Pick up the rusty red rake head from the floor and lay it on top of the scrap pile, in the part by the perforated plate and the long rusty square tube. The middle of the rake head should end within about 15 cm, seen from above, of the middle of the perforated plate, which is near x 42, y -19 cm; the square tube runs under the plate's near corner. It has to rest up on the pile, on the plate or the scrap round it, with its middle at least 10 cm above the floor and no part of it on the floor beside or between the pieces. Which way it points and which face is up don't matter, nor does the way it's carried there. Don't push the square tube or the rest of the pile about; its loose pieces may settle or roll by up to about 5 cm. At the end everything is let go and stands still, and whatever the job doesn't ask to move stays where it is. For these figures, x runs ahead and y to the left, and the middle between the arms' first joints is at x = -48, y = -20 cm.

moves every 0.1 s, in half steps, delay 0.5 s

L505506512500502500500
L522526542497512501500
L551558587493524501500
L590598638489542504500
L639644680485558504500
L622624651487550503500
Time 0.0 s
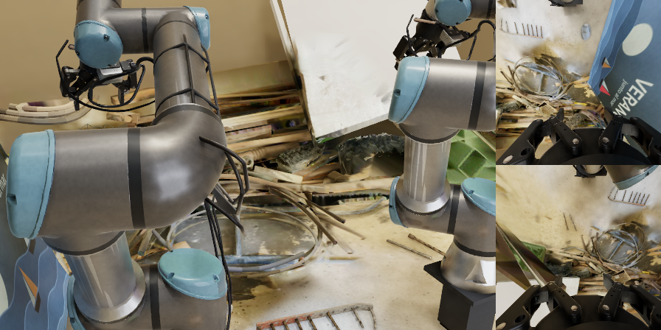C524 R610595629480589542409500458087 L423592541480588544410501457088

L667658664485562504500
L632622616489546504500
L685664627486562506500
L646630592489548504500
L707678595486564506500
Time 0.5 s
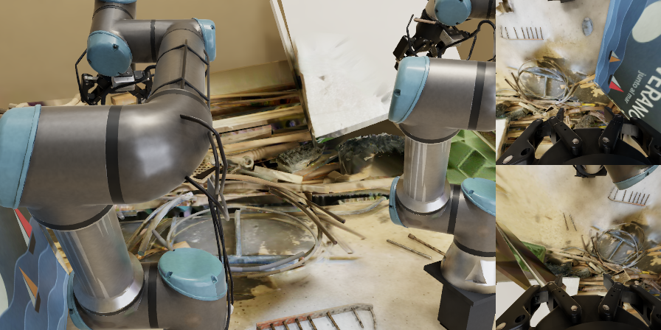C524 R610595629480589542409500458087 L432602556485589543404499470088

L663640567488550505500
L723690558485566508500
L674648536488552505500
L728696516487570509500
L676652504490554506500
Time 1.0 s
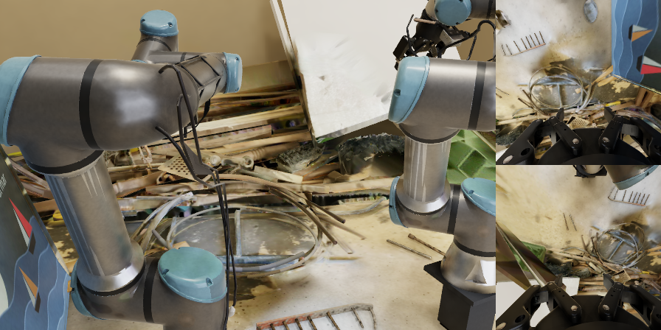C524 R610595629480589542409500458087 L455623576495592540400495499088

L722696475487570509500
L670652472490554506500
L704690438487568509500
L654646444489552508500
L676678408488566510500
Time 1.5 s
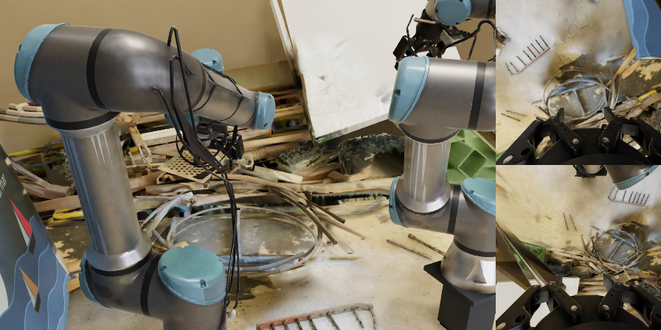C524 R610595629480589542409500458087 L484648584503594534405493530088

L631634424491550509500
L646660389490562511500
L643670363490568511500
L613638384491556509500
L605638369491560509500
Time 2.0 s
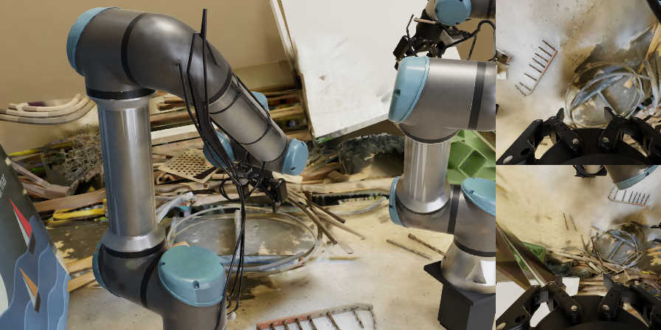C524 R610595629480589542409500458087 L513674580509596526419492558088

L584624370493556510500
L570612376494552508500
L550588398495542506500
L533558429496528505500
L517534457498516504500
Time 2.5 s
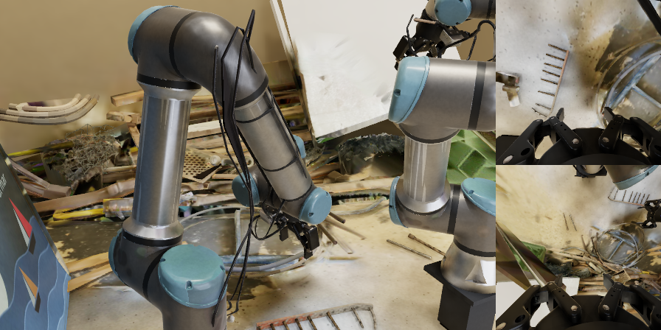C524 R610595629480589542409500458087 L534697564511598518442491581088

L509518478499508502500
L503510488
L501506494
L499504497
hold
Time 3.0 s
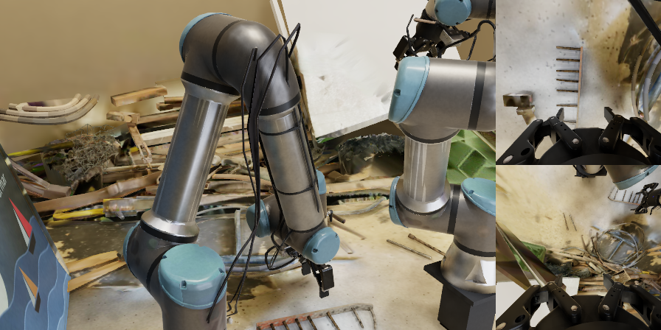C524 R610595629480589542409500458087 L544712548511599513463492593087

hold
hold
hold
hold
L501510503500502500481
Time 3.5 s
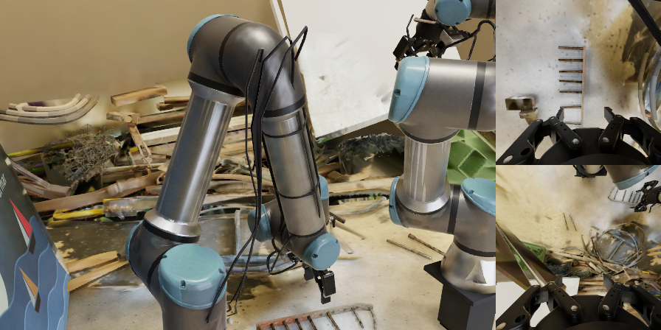C524 R610595629480589542409500458087 L545714546511599512466492594087

L501522503500504500481
L502526505500504500481
L502532505
L504536506500504500469
L502536505500504500478
L503532504500504500478
L503530504498504499465
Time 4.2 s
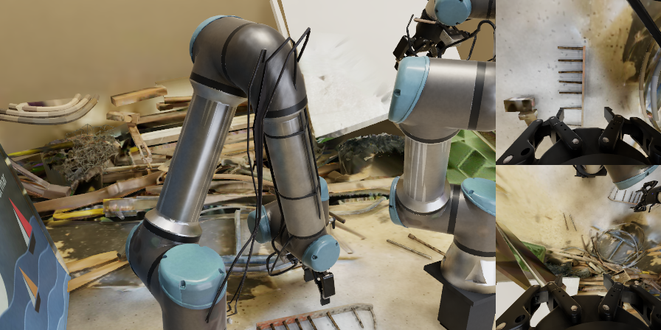C524 R610595629480589542409500458087 L545715546511599512466492594083

L503528504498504499475
L503528504498502499488
L503526504500502500488
L503524504500502500495
L505522503
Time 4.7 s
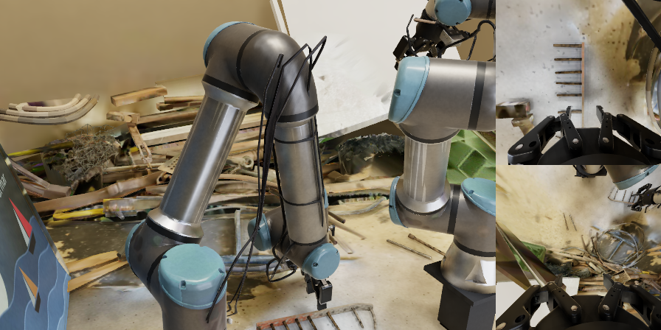C524 R610595629480589542409500458087 L545720546511599512468492595052

L505520504
L505518504
L503516504
L503514504
L504512502
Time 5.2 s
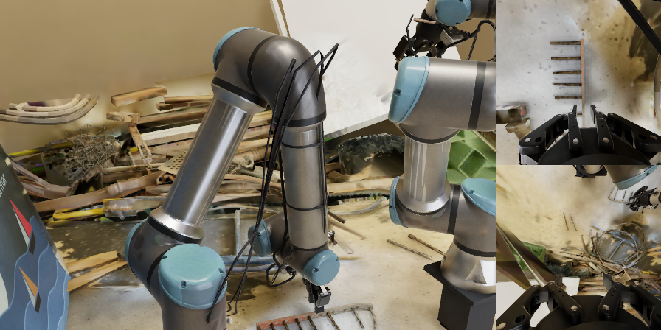C524 R610595629480589542409500458087 L545724547511599511470493595033

L504512502
L504510502
L504508502
L502508501
L502508501
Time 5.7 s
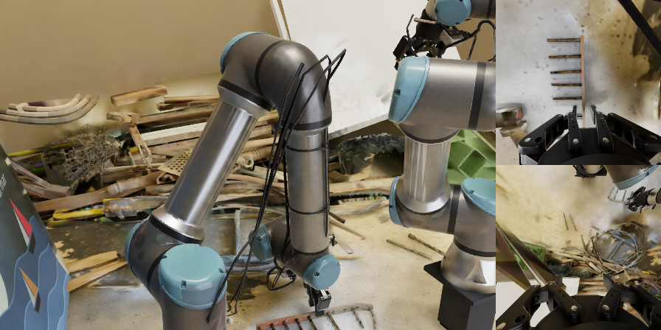C524 R610595629480589542409500458087 L545727547511599511470492595034

L502508501
L504508502
L504508502
L504508502
L503508504
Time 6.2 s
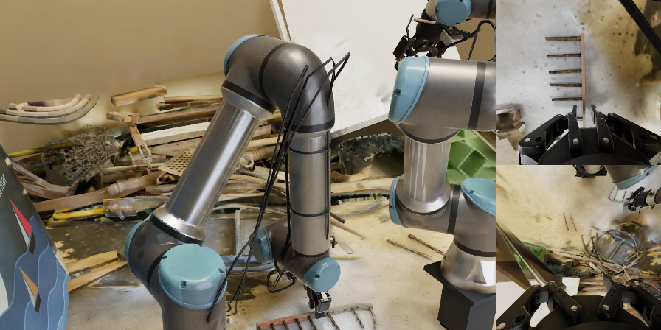C524 R610595629480589542409500458087 L545729547511599511470492595034

L503506504
L503506504
L504506502
L502506501
L502504501
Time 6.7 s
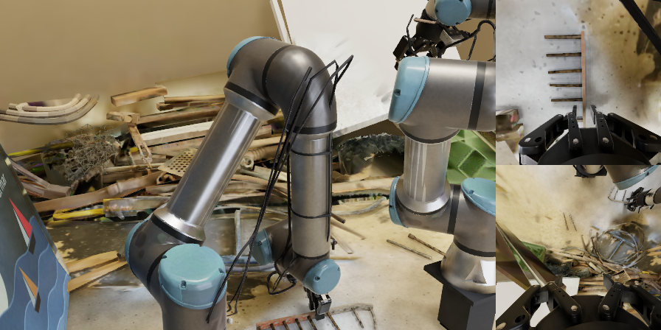C524 R610595629480589542409500458087 L546730547511599511470492595034

hold
hold
hold
hold
L502500501500500500466
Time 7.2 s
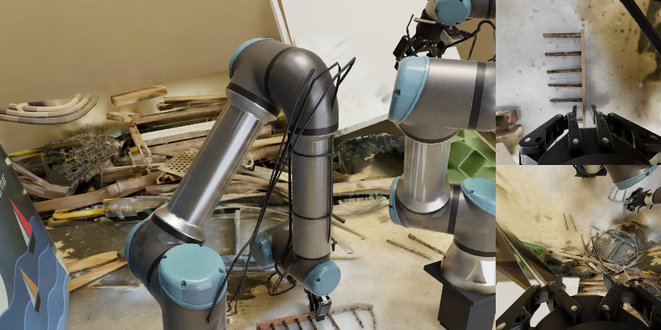C524 R610595629480589542409500458087 L546731548511599511470492595034

L500500500500500500466
L500500500500500500466
hold
L500500500500500500476
L500500500500500500491
L500500500500500500494
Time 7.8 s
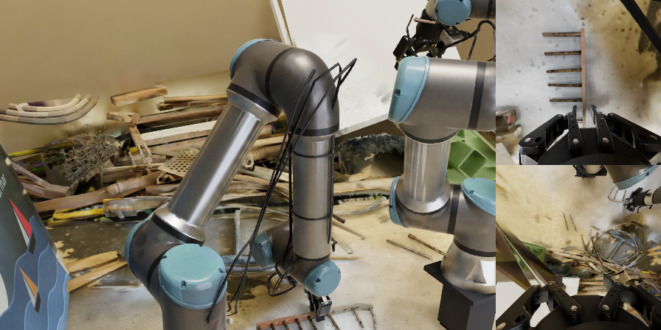C524 R610595629480589542409500458087 L546731548511599511470492595034

L500500500500500500494
L500500500500500500494
hold
hold
hold
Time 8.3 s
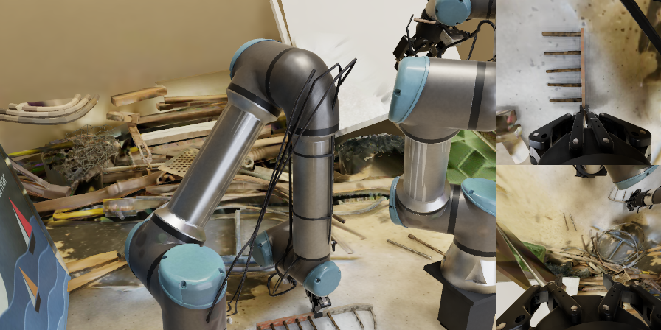C524 R610595629480589542409500458087 L546731548511599511470492595006

hold
L500494500
L500488500
L500476500
L500464500
L500466500
L500460500
L500458500
L500454500
L500450500
L500448500
L500448500
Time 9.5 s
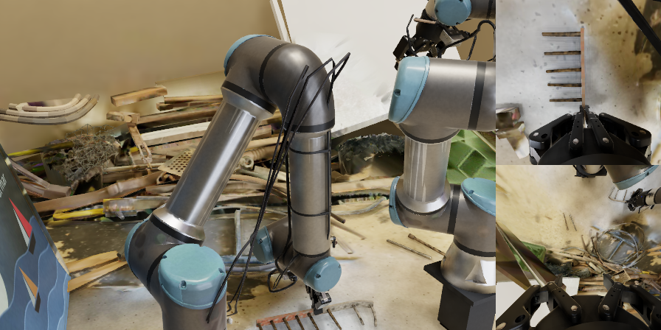C524 R610595629480589542409500458087 L546728548511599511470492595006

L500456500
L500456500
L502456501
L502452501501500498494
L502450501
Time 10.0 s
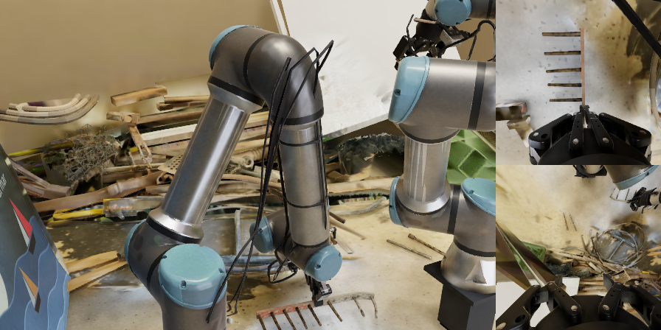C524 R610595629480589542409500458087 L546721548511599511470492595006

L502448501502500496494
L502448501
L500454500
L500454500501500494494
L500452500503500490494
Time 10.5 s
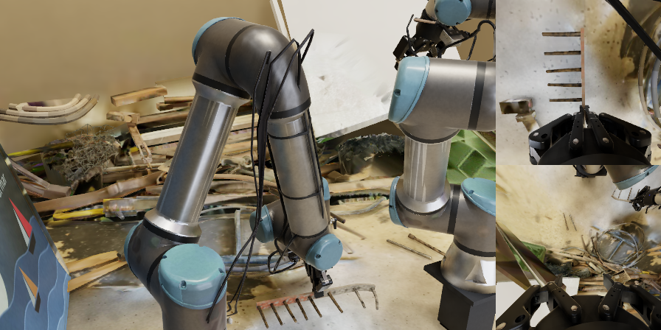C524 R610595629480589542409500458087 L546715548511599511470492595006

L500450500503500488494
L500450500504500487494
L500456500504500487494
L500456500504500487494
L502456501504500487494
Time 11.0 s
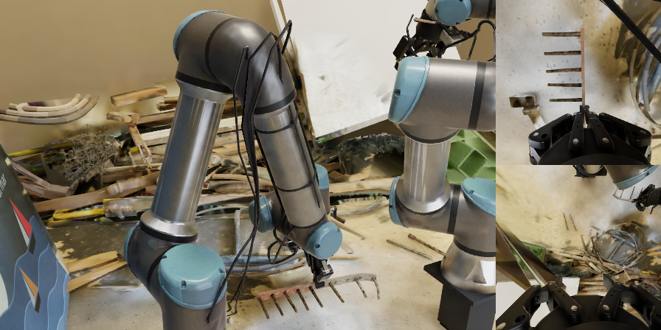C524 R610595629480589542409500458087 L546708548512599512470492595006

L502464501503500488494
L502472501502500492494
L500482500
L500490500
L500494500
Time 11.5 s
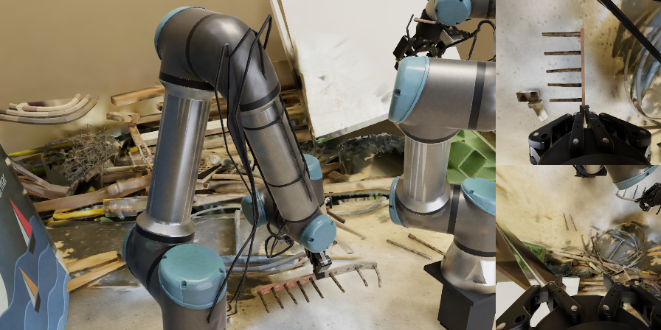C524 R610595629480589542409500458087 L546701548518597514469492595006

hold
hold
hold
hold
hold
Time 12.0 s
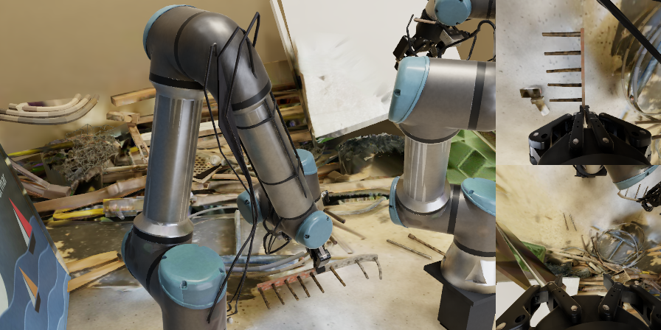C524 R610595629480589542409500458087 L546698548522596515469493595006

hold
L502500505
L506498523500494500494
L513494551500486500494
L520488586500476500494
L523482625500466500494
L522478664502456501494
L514472703502446501494
L500468736502438501494
L480462767500430500494
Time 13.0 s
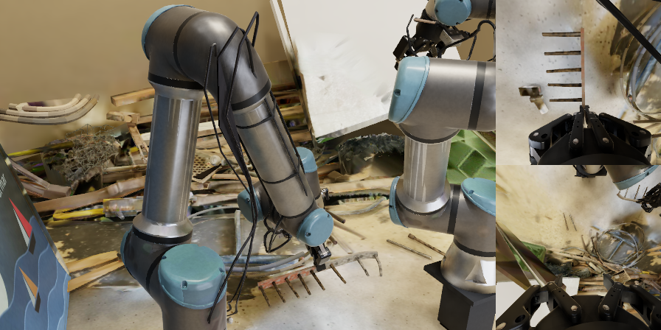C524 R610595629480589542409500458087 L547697550522596515467493594006

L476470711500444500494
L454468729500440500494
L428464746500436500494
L436472698500448500494
L408468724502442501494
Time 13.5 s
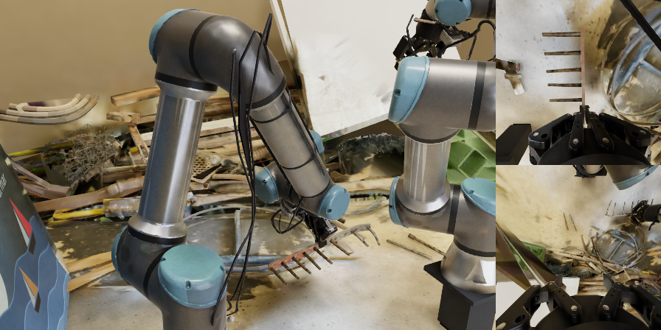C524 R610595629480589542409500458087 L549693575518596520446492584006

L376464740502434501494
L394472693502448501494
L360466712503440499494
L328464719503434499494
L354470674503448499494
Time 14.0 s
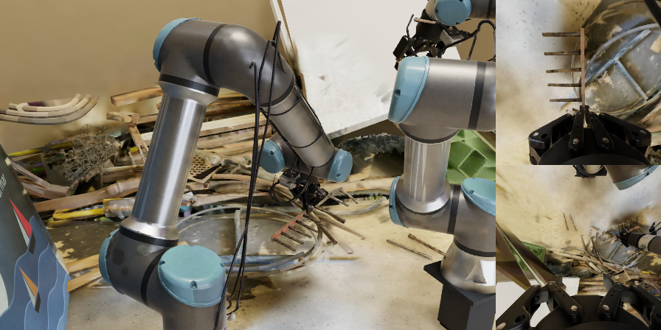C524 R610595629480589542409500458087 L543688610511596525422493563006

L321468682503440499494
L294466679503438499494
L328474641502450501494
L302472641502446501494
L284472632502444501494
